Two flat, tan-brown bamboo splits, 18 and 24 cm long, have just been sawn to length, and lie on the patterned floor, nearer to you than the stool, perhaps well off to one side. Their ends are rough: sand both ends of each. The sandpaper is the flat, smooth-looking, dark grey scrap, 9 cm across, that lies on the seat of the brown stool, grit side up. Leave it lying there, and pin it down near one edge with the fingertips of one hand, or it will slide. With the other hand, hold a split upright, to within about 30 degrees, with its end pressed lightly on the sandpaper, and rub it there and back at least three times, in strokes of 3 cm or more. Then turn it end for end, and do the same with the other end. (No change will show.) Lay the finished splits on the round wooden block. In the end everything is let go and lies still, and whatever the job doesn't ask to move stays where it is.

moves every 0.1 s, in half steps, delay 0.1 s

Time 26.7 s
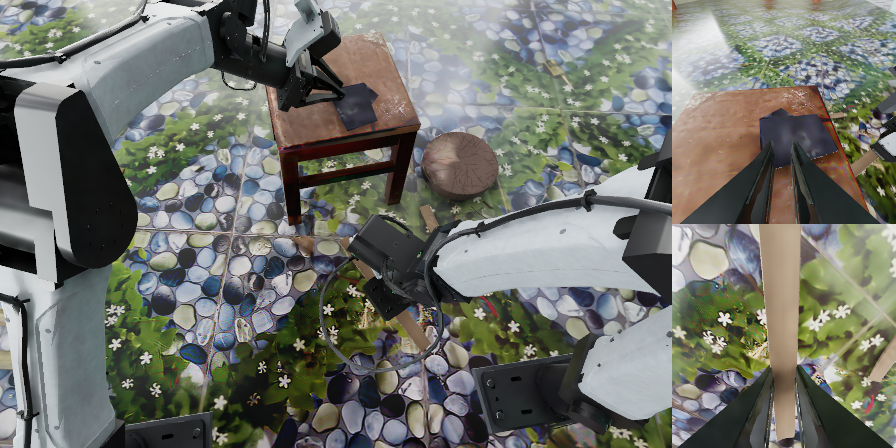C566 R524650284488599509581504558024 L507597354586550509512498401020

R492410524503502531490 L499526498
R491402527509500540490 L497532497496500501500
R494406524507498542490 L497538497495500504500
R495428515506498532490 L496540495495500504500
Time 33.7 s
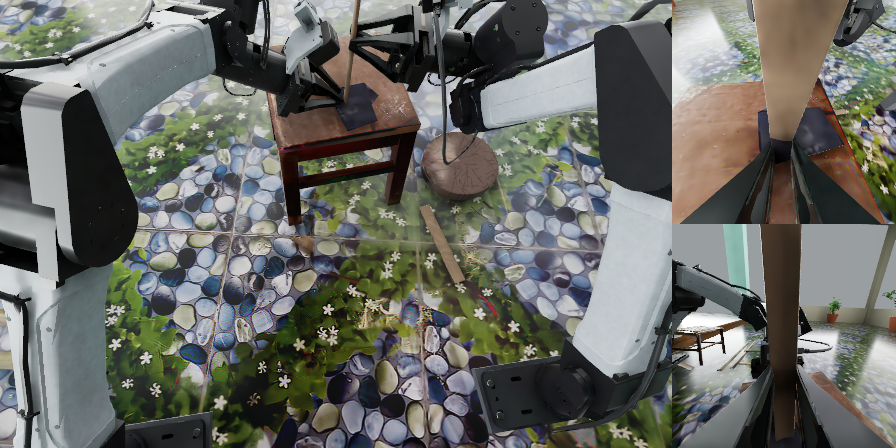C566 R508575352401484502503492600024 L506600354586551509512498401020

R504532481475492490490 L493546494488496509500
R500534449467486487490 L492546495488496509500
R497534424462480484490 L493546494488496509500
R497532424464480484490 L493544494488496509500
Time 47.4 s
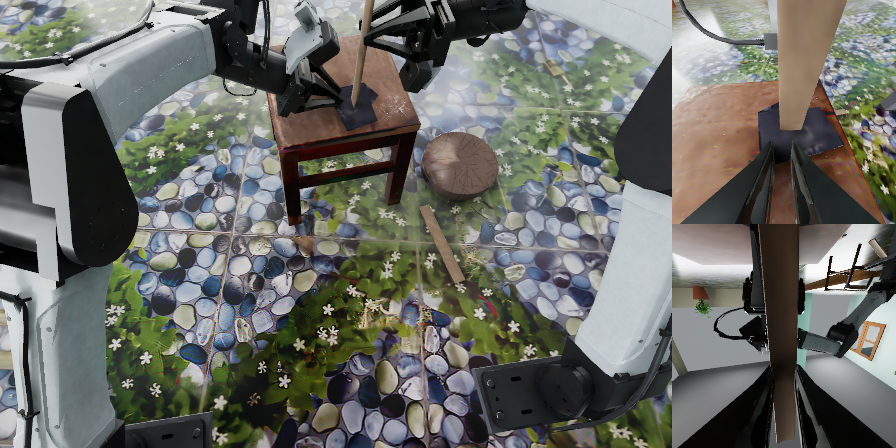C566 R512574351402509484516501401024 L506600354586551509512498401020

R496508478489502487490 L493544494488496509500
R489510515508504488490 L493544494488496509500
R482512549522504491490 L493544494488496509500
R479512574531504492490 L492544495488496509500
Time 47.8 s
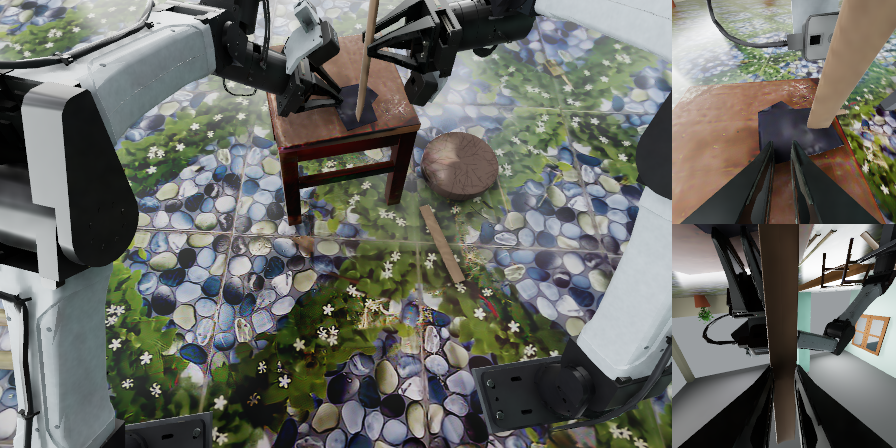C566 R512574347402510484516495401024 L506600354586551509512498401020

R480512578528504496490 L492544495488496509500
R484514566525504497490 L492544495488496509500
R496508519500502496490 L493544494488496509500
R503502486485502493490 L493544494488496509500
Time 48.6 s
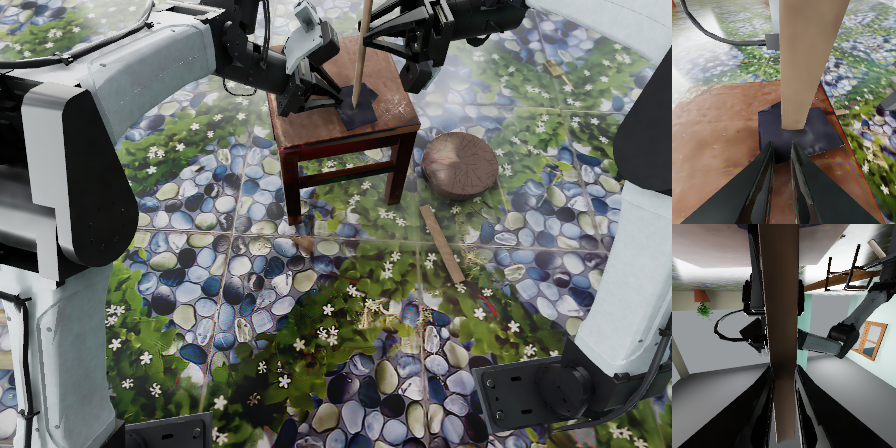C566 R512574351402510484516499401024 L506600354586550509512498401020

R498502484492502490490 L493544494488496509500
R490504519512502491490 L493544494488496509500
R483506551525504493490 L492544495488496509500
R479510574535502495490 L492544495488496509500
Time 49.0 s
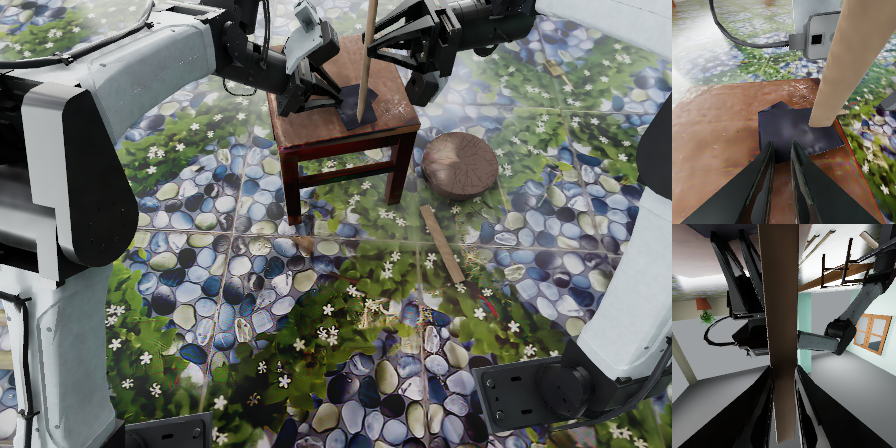C566 R512574348402511484515494401024 L506600354586550509512498401020

R480510572531502497490 L493544494488496509500
R484510564525502499490 L493544494488496509500
R495506515500502496490 L493544494488496509500
R504500481483502494490 L492544495488496509500
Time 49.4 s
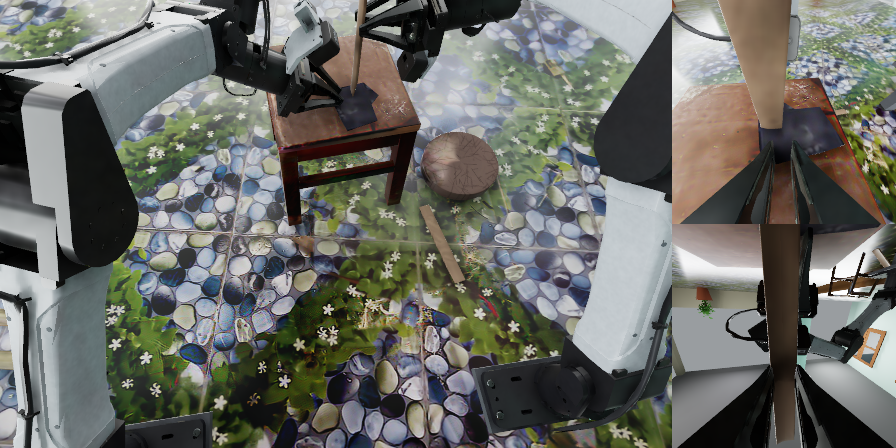C566 R510574357402512486515506401024 L506600354586550509512498401020

R508500454472502494490 L492544495488496509500
R509502439467500491490 L493544494488496509500
R509502439466502489490 L493544494488496509500
R504500460475502490490 L493544494488496509500
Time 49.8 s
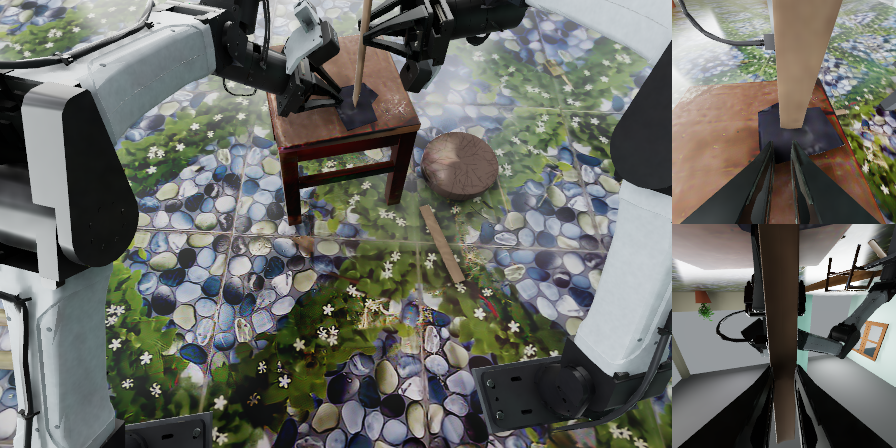C566 R512574352402510484516499401024 L506600354586550509512498401020

R502498461479502491490 L492544495488496509500
R501502468483502489490 L492544495488496509500
R500502466484502491490 L492544495488496509500
R497502480492502490490 L493544494488496509500
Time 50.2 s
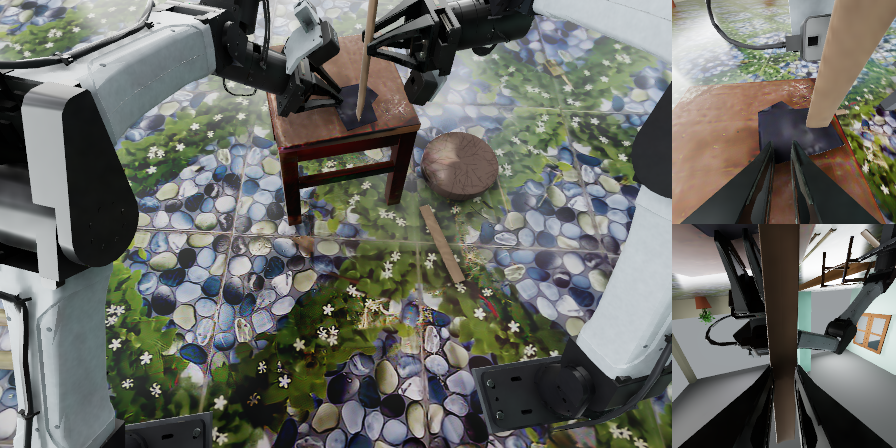C566 R513574347402509483516492402024 L506600354586550509512498401020

R493504494499502492490 L493544494488496509500
R491504504505502492490 L493544494488496509500
R490504508512502491490 L492544495488496509500
R490506512514502491490 L492544495488496509500
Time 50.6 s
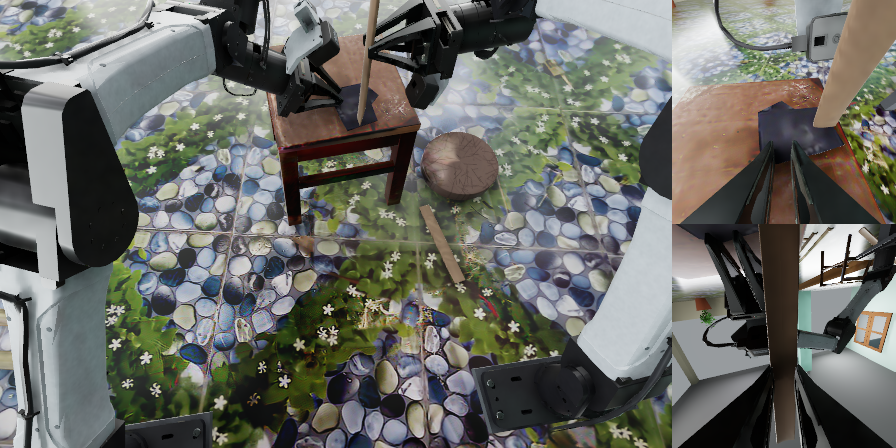C566 R513574346402509483516491402024 L506600354586550509512498401020

R490506512514502491490 L493544494488496509500
R490506512512502491490 L493544494488496509500
R493506509509502495490 L493544494488496509500
R493506509507502495490 L492544495488496509500
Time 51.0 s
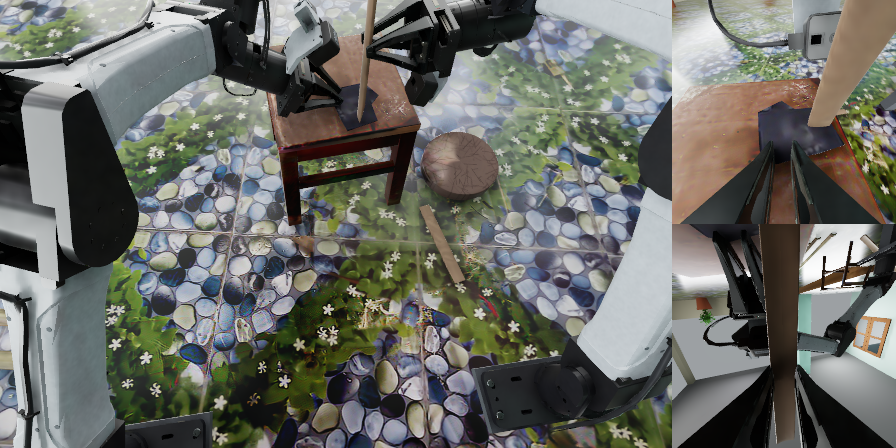C566 R512574347402511484516494401024 L506600354586550509512498401020

R500500500500500500490 L492544495488496509500
R500500500 L492544495488496509500
L493544494488496509500
L493544494488496509500
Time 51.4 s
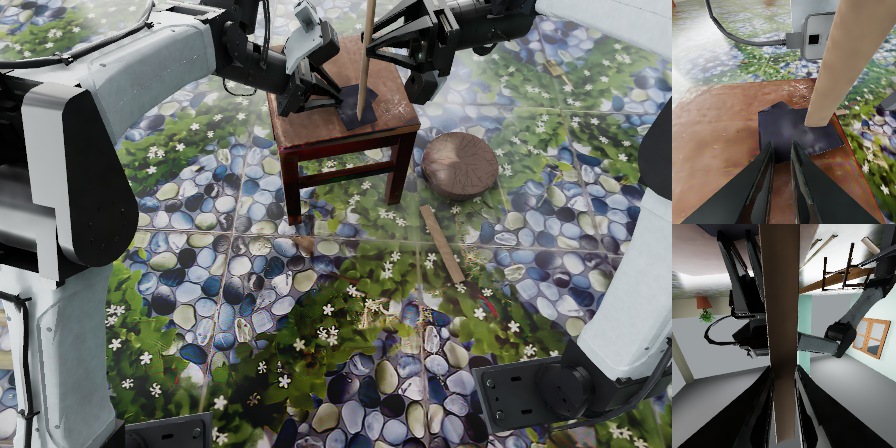C566 R512574347402512484515496401024 L506600354586550509512498401020

L493544494488496509500
L492544495488496509500
L492544495488496509500
L492544495488496509500
L493544494488496509500
L493544494488496509500
L493544494488496509500
L492544495488496509500
R518480502503506497490 L492544495488496509500
R535462502507510495490 L493544494488496509500
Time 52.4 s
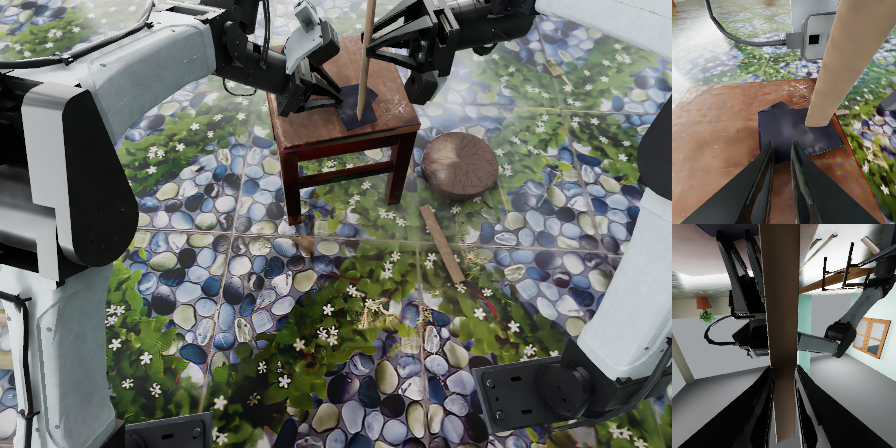C566 R512574347402512484515495401024 L506600354586550509512498401020

R549460500516514485490 L493544494488496509500
R558456500529518474490 L492544495488496509500
R558460495538516466490 L492544495488496509500
R551462489545510460490 L493544492488496509500
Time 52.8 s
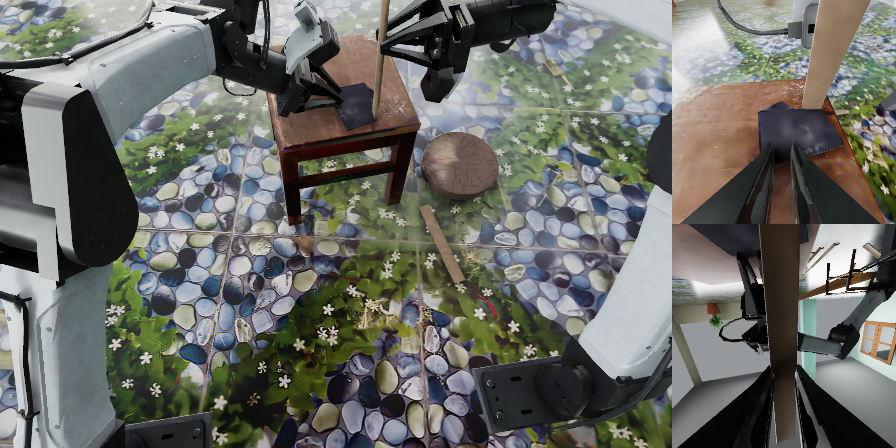C566 R518574348402519490509496401024 L506600354586550509512498401020

R549472488546504457490 L493544492488496509500
R553486488545500455490 L493544494488496509500
R559502486542496454490 L493544494488496509500
R563508487542494452490 L492544495488496509500
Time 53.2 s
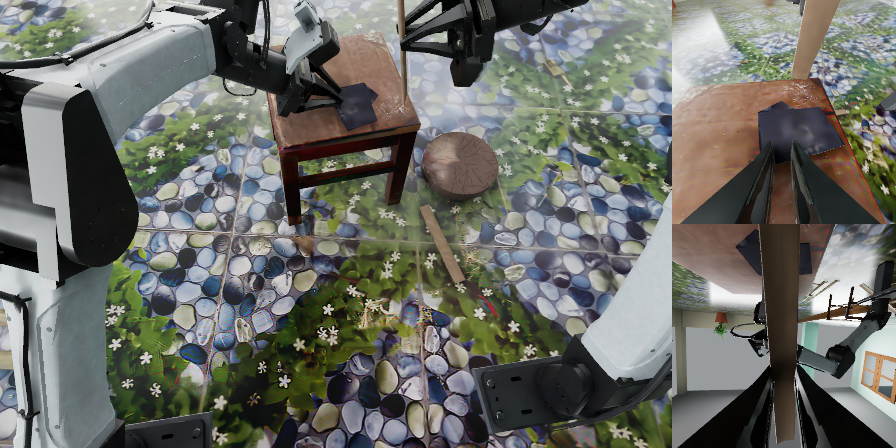C566 R525573348408538497508511401024 L506600354586550509512498401020

R566512488542490452490 L492544495488496509500
R567516490541486450490 L493544494488496509500
R570522493539482451490 L493544494488496509500
R573528494537480452490 L493546492488496509500
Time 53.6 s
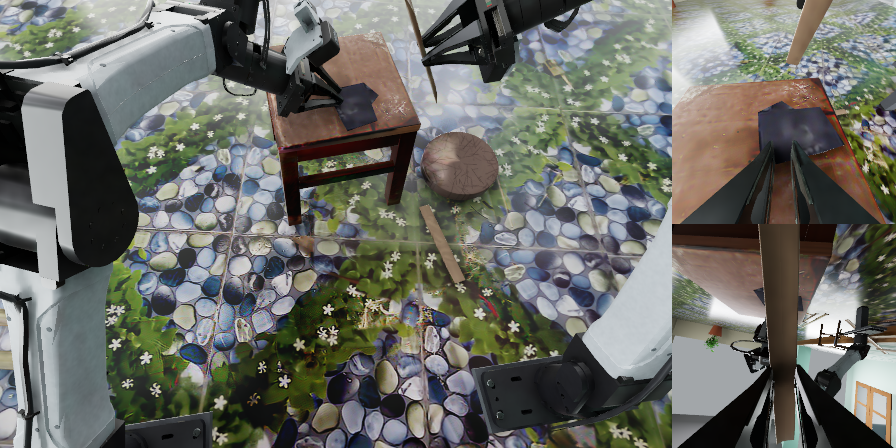C566 R534578348419559500518524405024 L506600354586550509512498401020

R576542497535478450490 L492544495488496509500
R578552498532476449490 L492544495488496509500
R580562502530474450490 L493544492488496509500
R580570502526472451490 L493544494488496509500
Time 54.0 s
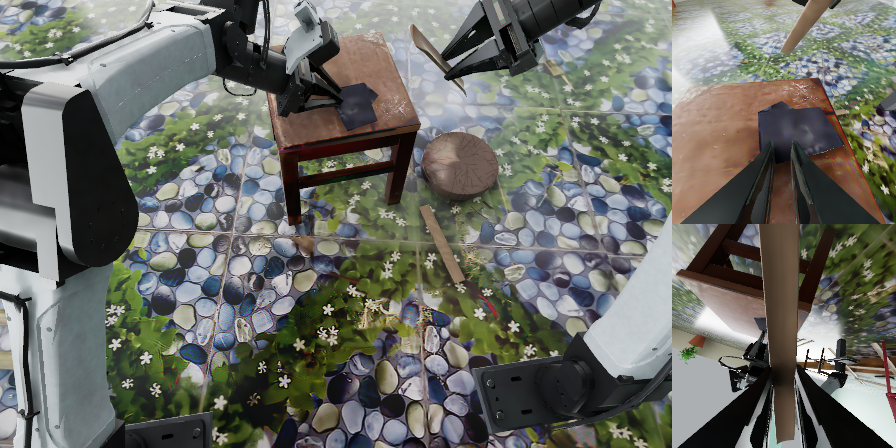C566 R542584348432573501532531410024 L506600354586550509512498401020

R563556502518478463490 L493544492488496509500
R562560506518478463490 L491544493488496509500
R564568510518476463490 L492544495488496509500
R557562508515480466490 L493544492488496509500
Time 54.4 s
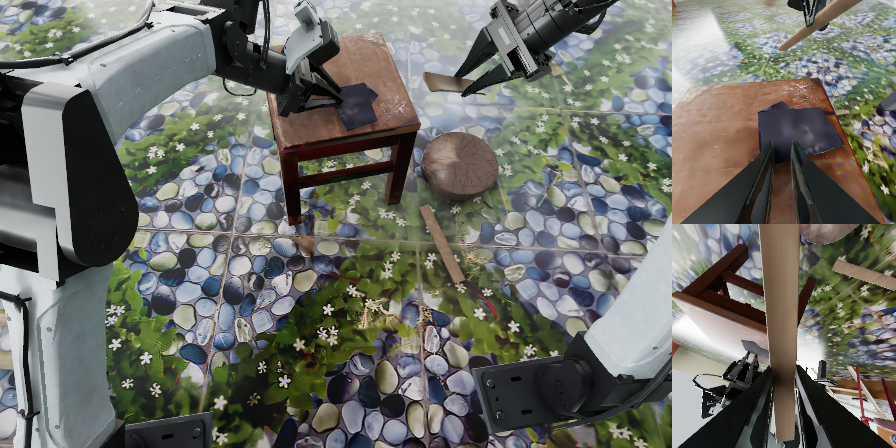C566 R550593348447585500549531418024 L506600354586550509512498401020

R560568511515480466490 L493544494488496509500
R562572517516478464490 L493544494488496509500
R558566517516480468490 L493544494488496509500
R561572520517478466490 L492544495488496509500
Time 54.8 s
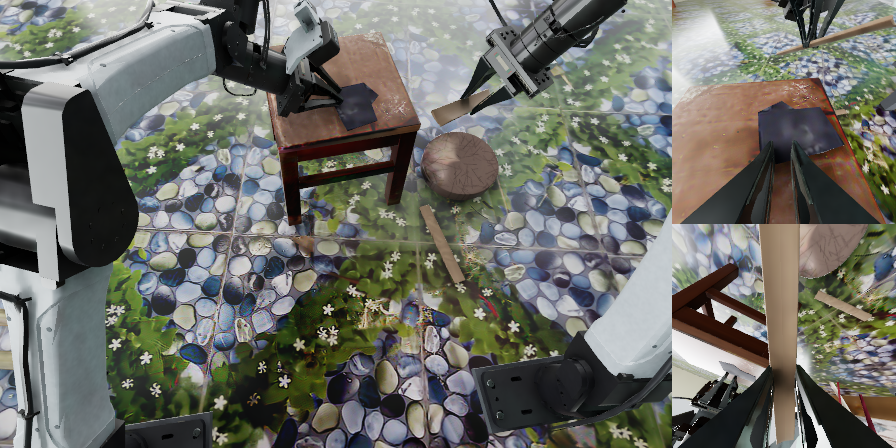C566 R556601348457590499559527424024 L506600354586550509512498401020

R563576519516478464490 L492544495488496509500
R559568520517480466490 L492544495488496509500
R560574522517478466490 L493544494488496509500
R561576526518476463490 L493544492488496509500
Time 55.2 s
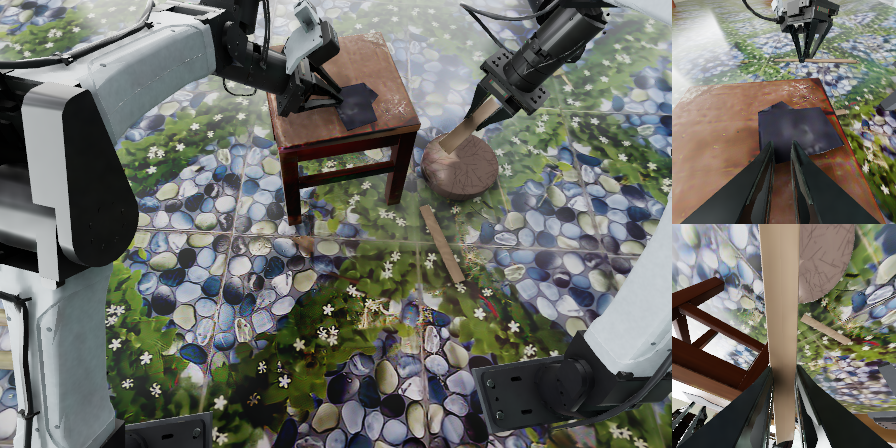C566 R562612349469595499570522432024 L506600354586550509512498401020

R559570525517478466490 L493544494488496509500
R559574527516478464490 L492544495488496509500
R560576529518478463490 L492544495488496509500
R556568528519480465490 L493544492488496509500
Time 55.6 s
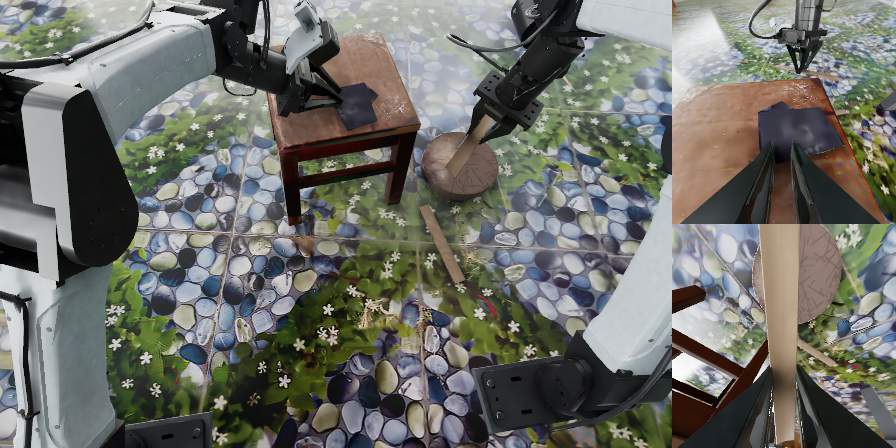C566 R567623350482598501579515441024 L506600354586550509512498401020

R554572529517482466490 L493544492488496509500
R551574534518484468490 L493544494488496509500
R552578536520486467490 L492544495488496509500
R549584533515490473490 L491544493488496509500
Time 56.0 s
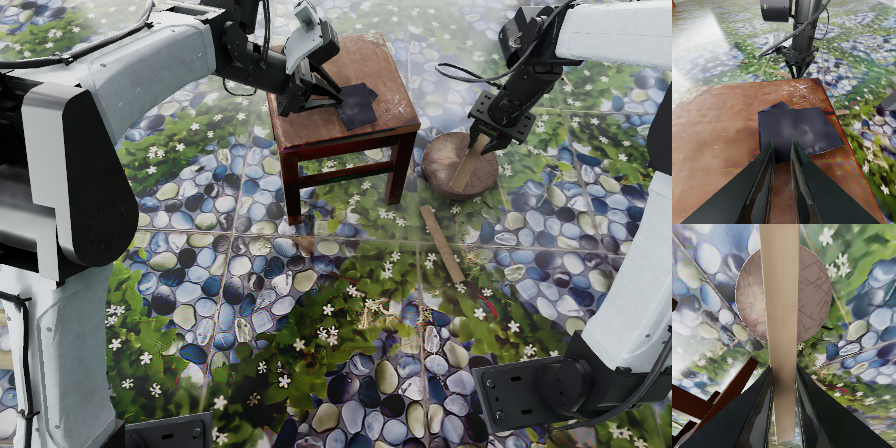C566 R573635352494600504585508449024 L506600354586550509512498401020

R546578532513496478490 L493544494488496509500
R541568534513498484490 L493544492488496509500
R539556528512500487490 L493544492488496509500
R532534522511502489490 L492544495488496509500
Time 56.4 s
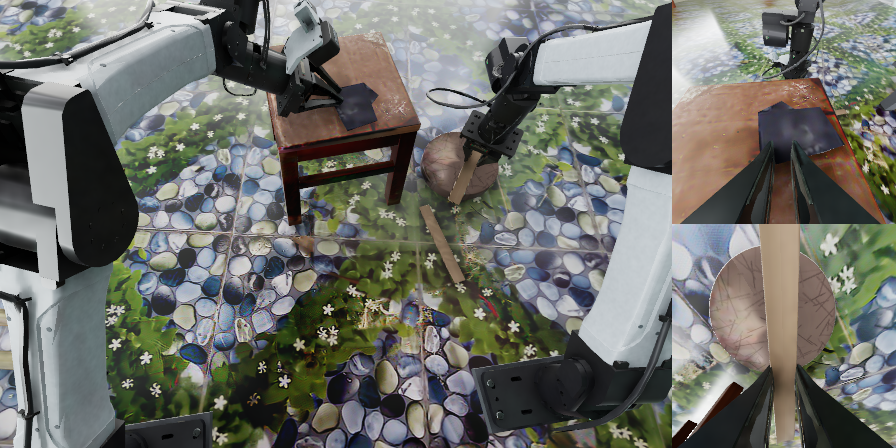C566 R576648355500600506587503452024 L506600354586550509512498401020

R528526517511502489490 L492544495488496509500
R523524515509502490490 L493544492488496509500
R523526510507502491490 L493544494488496509500
R523528509505502490490 L493544492488496509500
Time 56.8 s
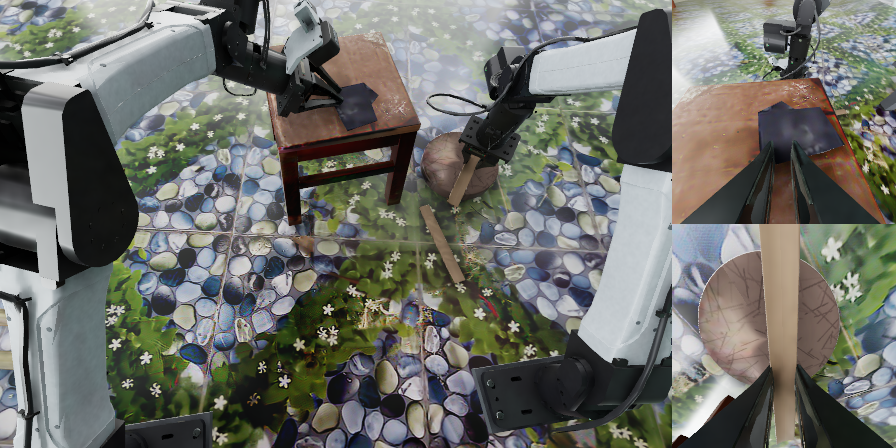C566 R577652356501600509587503451024 L506600354586550509512498401020

R522524507505502490490 L493544492488496509500
R522520507505502492490 L492544495488496509500
R523518509505502492490 L492544495488496509500
R523518509505502492490 L493544492488496509500
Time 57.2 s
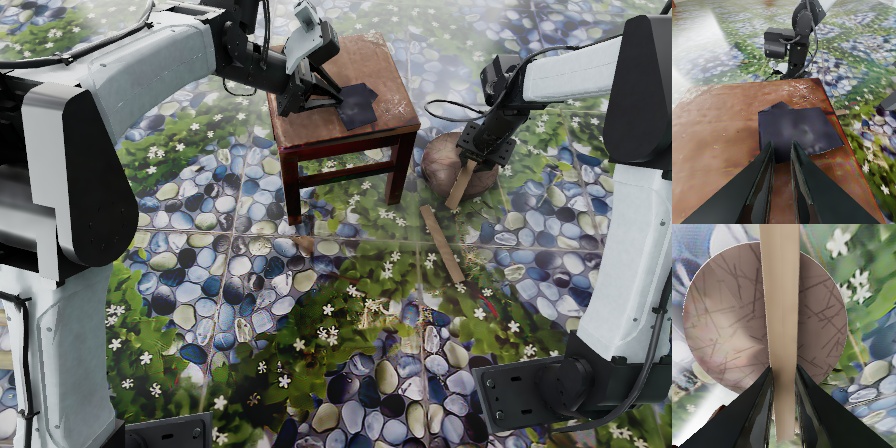C566 R578656357501600509587503451024 L506600354586550509512498401020

R521514505503502492490 L493544492488496509500
R521508505503502492490 L493544492488496509500
R520500507505502492490 L492544495488496509500
R520500507505502492490 L492544495488496509500
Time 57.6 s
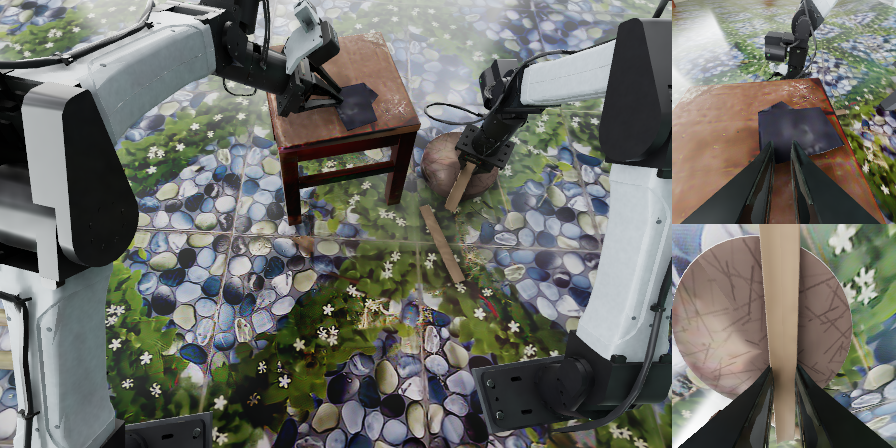C566 R578658357501600508587503451024 L506600354586550509512498401020

R520500507505502492490 L493544494488496509500
R519500504503502492490 L493544492488496509500
R513500499 L493544492488496509500
R506500498 L493544492488496509500
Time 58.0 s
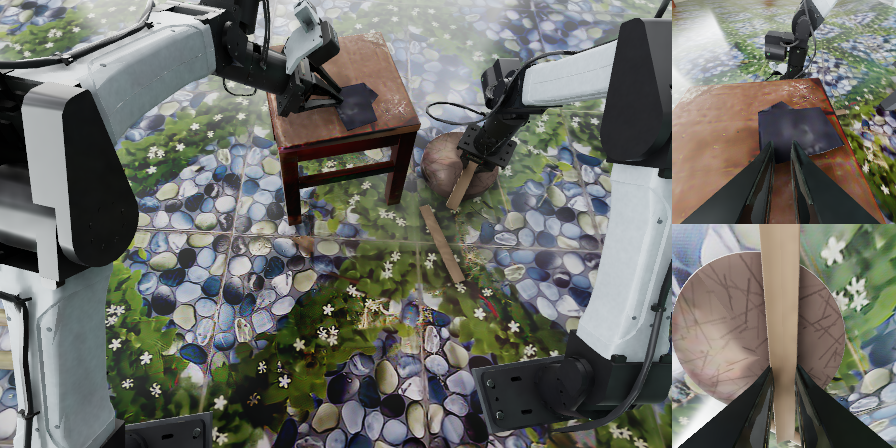C566 R580658358504599510587501450024 L506600354586550509512498401020

L491544493488496509500
L493544492488496509500
R498496501 L493544492488496509500
R498496501 L491544493488496509500
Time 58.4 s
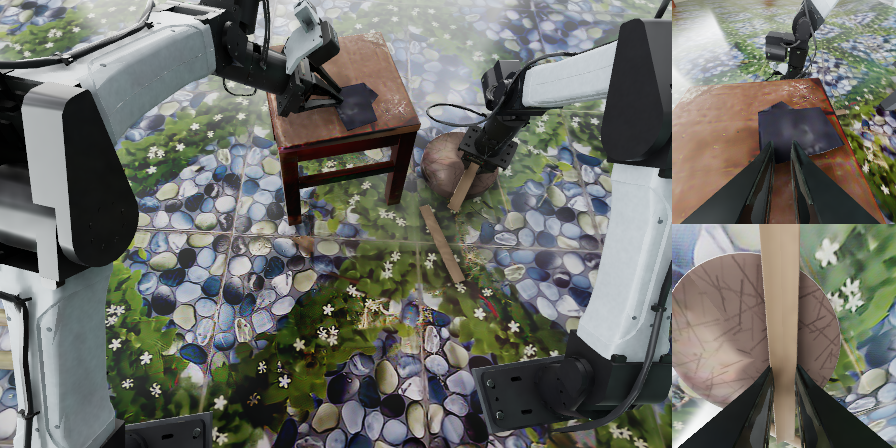C566 R581659357506599510587500450024 L506600354586550509512499401020

R498496501 L493544492488496509500
R498496501 L493544492488496509500
R498496501 L493544492488496509500
R498496501 L493544492488496509500
R498496501 L492544495488496509500
R498496501 L492544495488496509500
L493544492488496509500
L493544492488496509500
R499496503 L493544492488496509500
R499496503 L491544493488496509500
R499496503 L493544492488496509500
R500496504 L493544492488496509500
R500496504 L493544492488496509500
R500496504 L493544492488496509500
R500496504501500502519 L491544493486496509500
R500496504503500501519 L491544493488496509500
R498496505503498501516 L492544495488496509500
R499498503 L492544495488496509500
R499498503 L493544492488496509500
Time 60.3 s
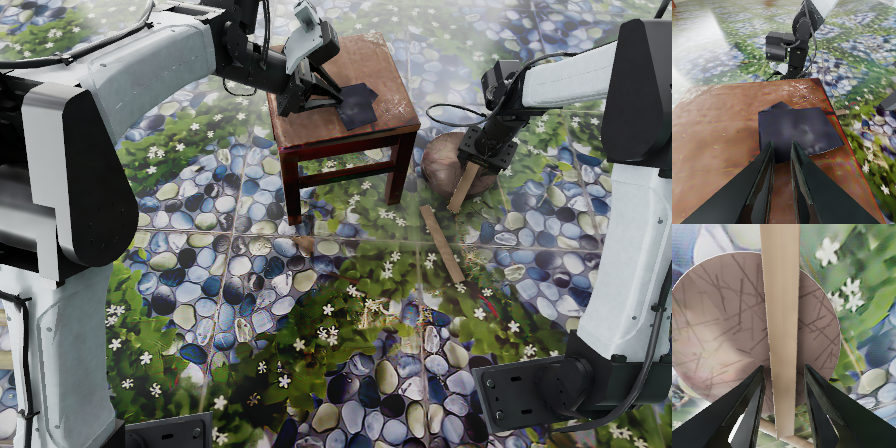C566 R581659357505599510587500450042 L506600354586550509512499401020

L493544492488496509500
R495470493 L493544492488496509500
R492444486 L491544493488496509500
R477426457500486500500 L491544493488496509500
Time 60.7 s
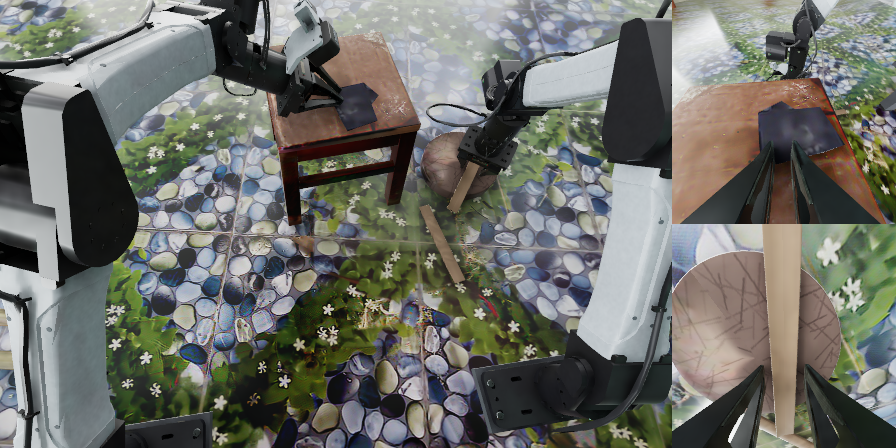C566 R580656357505599511587501451042 L506600354586550509512499401020

R468422433498476501500 L493544492488496509500
R458446411494464500500 L493544492488496509500
R454470408491458499500 L493544492488496509500
R466492432493464498500 L493544492486496509500
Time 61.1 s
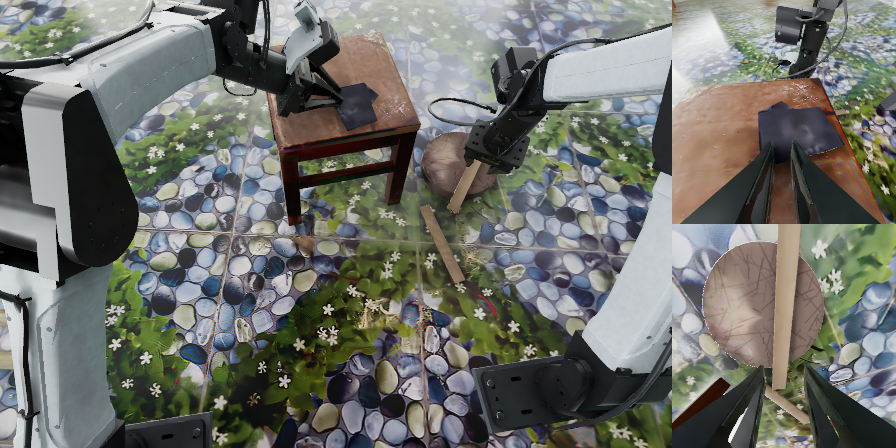C566 R576645348504599513592502461042 L506600354586550509512499401020

R471498434494464500540 L491544493488496509500
R470496432496462501540 L491544493488496509500
R473494440498466501534 L493544492488496509500
R468490439500464500514 L493544492488496509500
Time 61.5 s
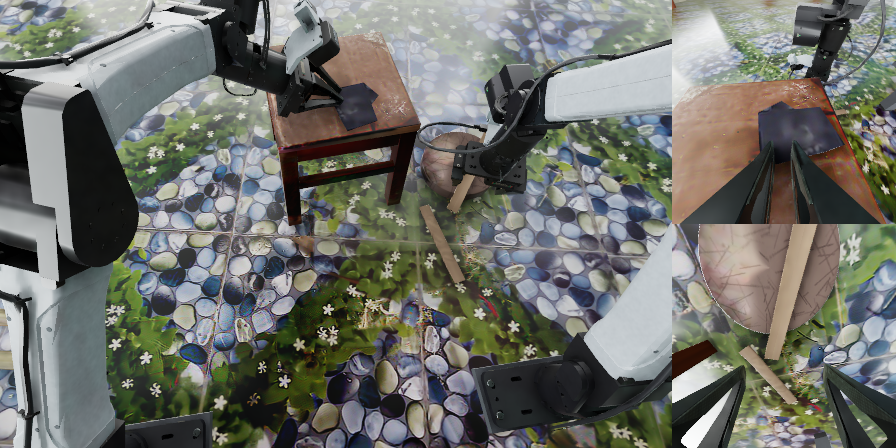C566 R572643335502600509597500478084 L506600354586550509512499401020

R468494437501460502507 L493544492488496509500
R474498443500466500500 L493544492486496509500
R473500440498462501500 L491544493488496509500
R471504440498460501500 L491544493488496509500
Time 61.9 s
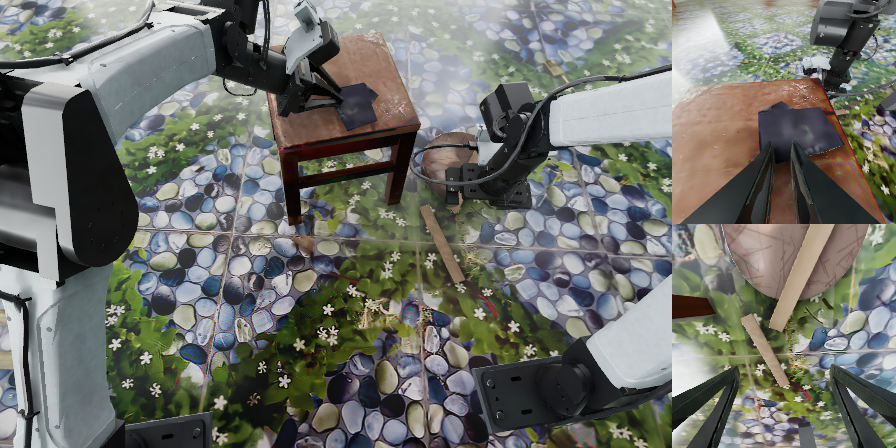C566 R567641324500600509600500497095 L506600354586550509512499401020

R476506447498466501500 L493544492488496509500
R478510453498468501500 L493544492488496509500
R481512460498470501500 L493544492488496509500
R481514460498470501500 L491544493488496509500
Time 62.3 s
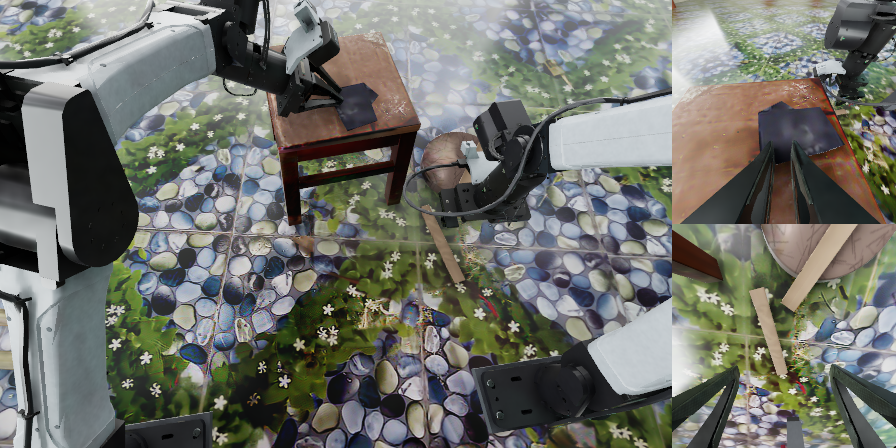C566 R564642316499600508599500512095 L506600354586550509512499401020

R483512468499476503500 L491544493486496509500
R488516479501480502500 L493544492488496509500
R491518486501486502500 L493544492488496509500
R491522488500488500500 L491544493488496509500
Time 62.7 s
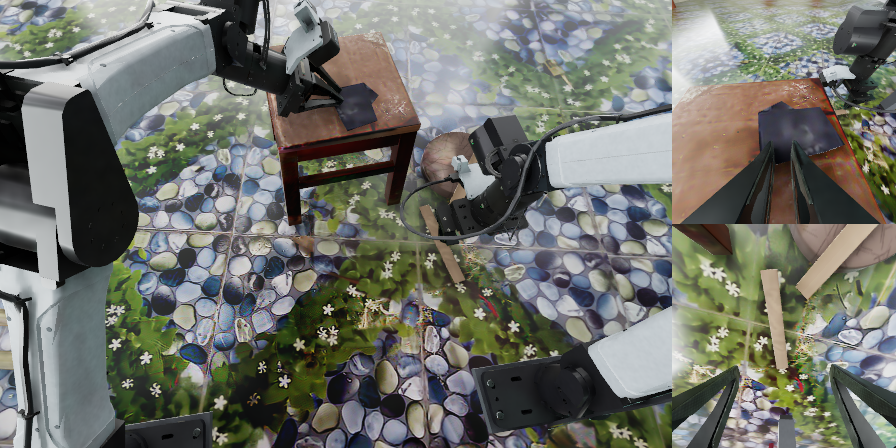C566 R563643311498600507597501524095 L506600354586550509512499401020

R489522489498490501500 L491544493486496509500
R491524486498490501500 L493544492486496509500
R492528484496490500500 L493544492488496509500
R495530481494492500500 L492544495488496509500
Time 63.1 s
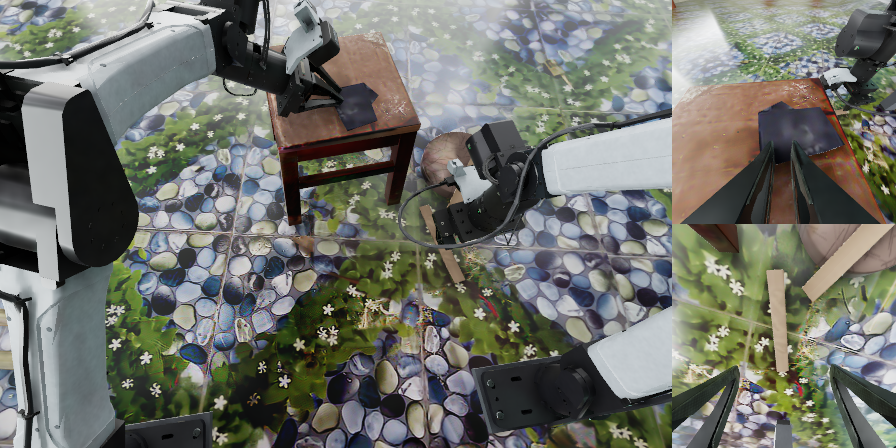C566 R562645311497599510596500528095 L506600354586550509512499401020

R495526482494494500500 L491544493486496509500
R496524484494496500500 L493544492488496509500
R498522484493496498500 L493544492488496509500
R498520484491498499500 L493544492486496509500
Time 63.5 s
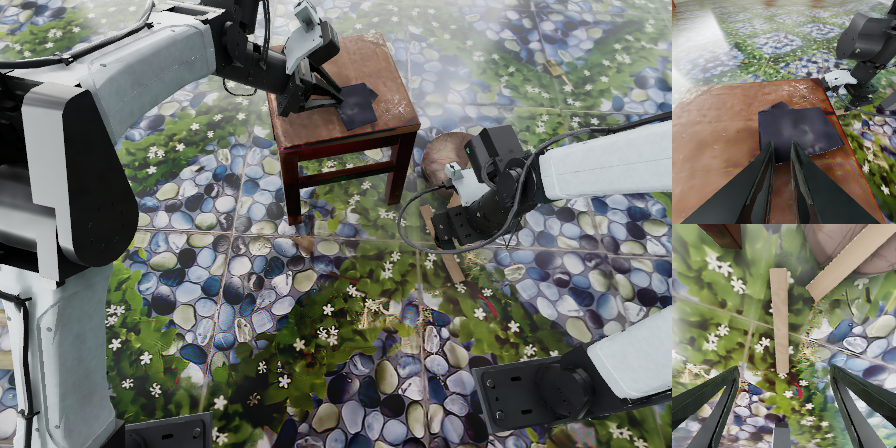C566 R561646311496599510595500530095 L506600354586550509512499401020

R497520482491498499500 L491544493486496509500
R499520481491498499500 L493544492488496509500
R499516485493498498500 L492544495488496509500
R498510490 L491544493486496509500
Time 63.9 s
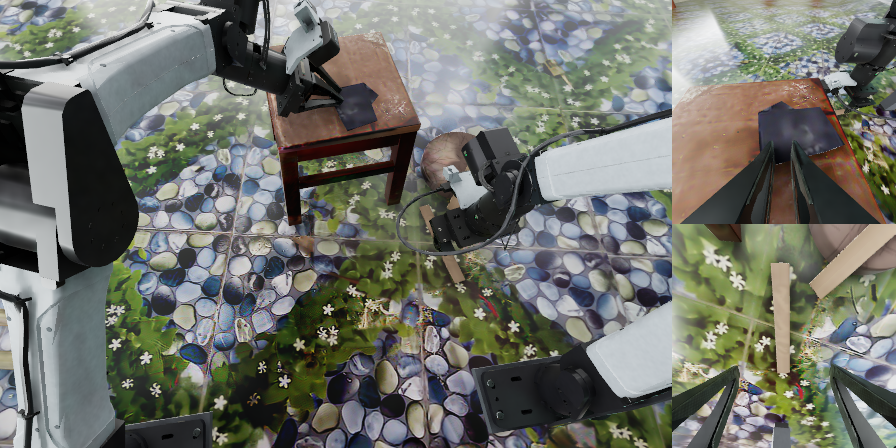C566 R561647309497600508595501531095 L506600354586550509512499401020

R499504496 L493544492486496509500
L493544492488496509500
L493544494488496509500
L491544493486496509500
R501530504498502501460 L491544493486496509500
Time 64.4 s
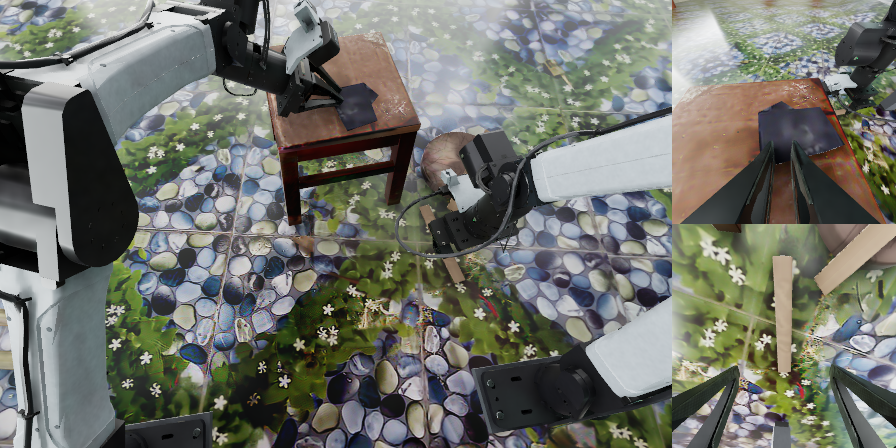C566 R561648309497600507595501532095 L506600354586550509512499401020

R500558506498502501460 L493544492488496509500
R499570509498502501471 L493544494488496509500
R499562513503502501490 L493544492488496509500
R497548520507502502495 L491544493486496509500
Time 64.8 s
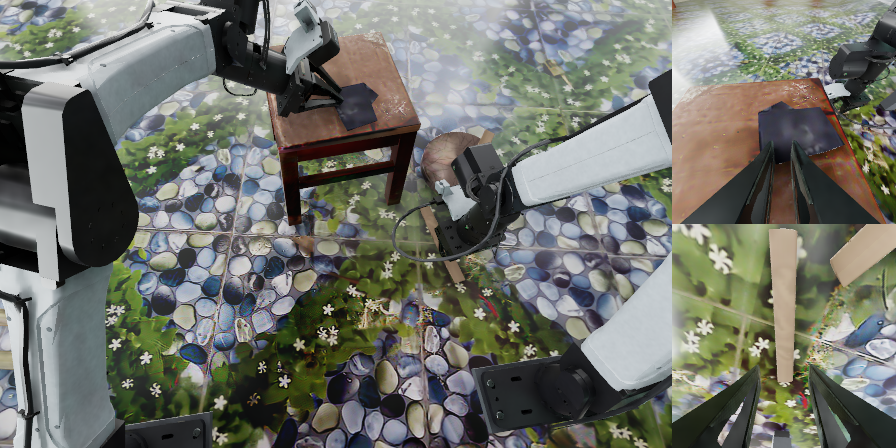C566 R561657307498600503595501532049 L506600354586550509512499401020

R497536520508502503500 L493544492486496509500
R498528518507502502500 L493544492486496509500
R497522516507502502500 L493544494488496509500
R499516513 L492544495488496509500
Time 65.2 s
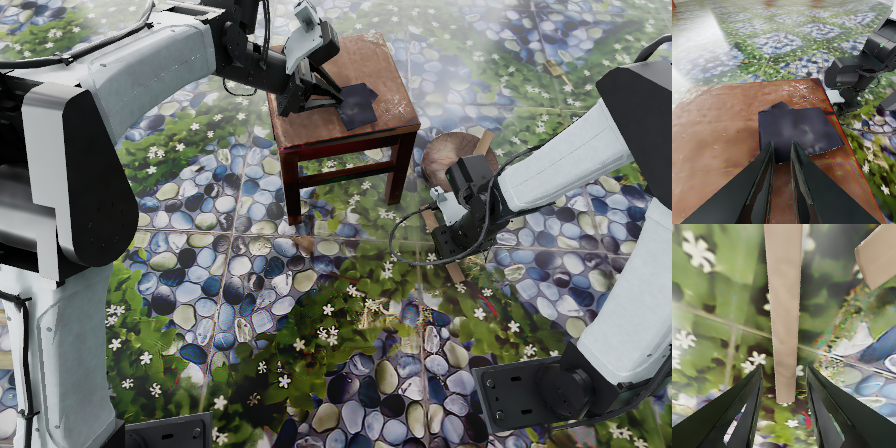C566 R561664309497600505595501532046 L506600354586550509512499401020

R500512511 L491544493486496509500
R501510508 L493544492486496509500
R502510506 L493544492488496509500
R504510499500502500500 L493544494488496509500
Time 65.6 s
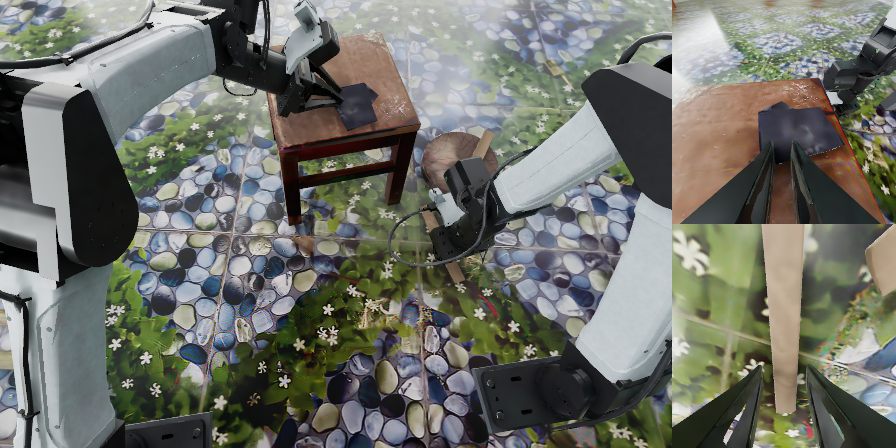C566 R560666309497600506595501532046 L506600354586550509512499401020

R504510494497502499500 L491544493488496509500
R507510489495502498500 L491544493486496509500
R507512485493502498500 L493544492486496509500
R507512485493502498500 L493544492488496509500
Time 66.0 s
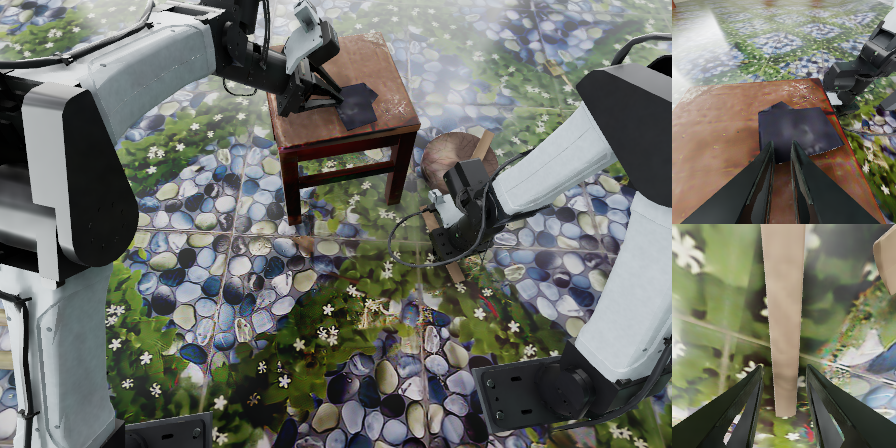C566 R560666309497600506595501532046 L506600354586550509512499401020

R508512486493502498500 L493544494488496509500
R508512486493502498500 L491544493486496509500
R506510487495502498500 L491544493488496509500
R506510487495502498500 L491544493488496509500
R508512486495502498500 L493544492486496509500
R508512486495502498500 L491544493486496509500
R508512486495502498500 L493544492488496509500
R508512486493502498500 L493544492488496509500
R507512485493502498460 L493546492486496509500
R508510486493502498460 L493544492486496509500
R505510485493502498475 L491544493486496509500
R505510485493502498477 L491544493488496509500
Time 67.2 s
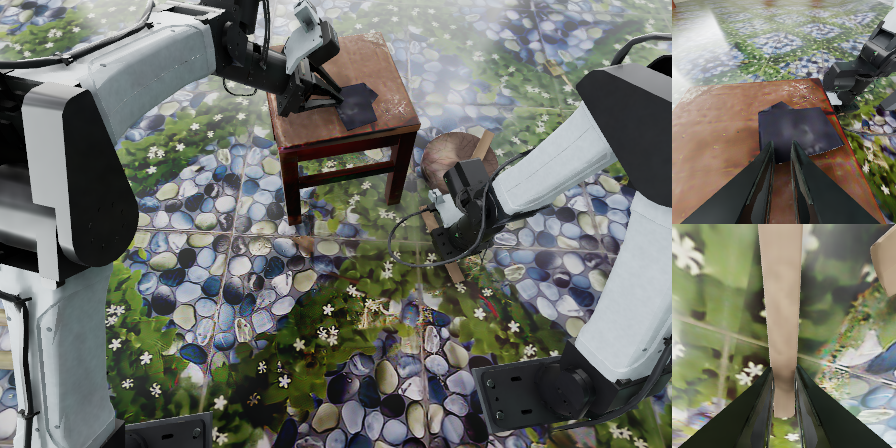C566 R561666309497600506595501532024 L506600354586550509512499401020

R505510485493502498477 L492544495488496509500
R505510485493502498477 L493544492486496509500
R505510485493502498490 L493544492486496509500
R505510485493502498490 L491544493488496509500
R505510485493502498490 L491544493488496509500
R505510485493502498490 L493544492488496509500
R505510485493502498490 L493544492486496509500
R505510485493502498490 L493544492486496509500
R505510485493502498490 L491544493488496509500
R505510485493502498490 L491544493488496509500
R506476498497502499490 L493544492486496509500
R504442509501504502490 L493544492486496509500
R506398517501504504490 L491544493486496509500
R507362529507506508490 L491544493488496509500
R507350536511502517490 L493544494488496509500
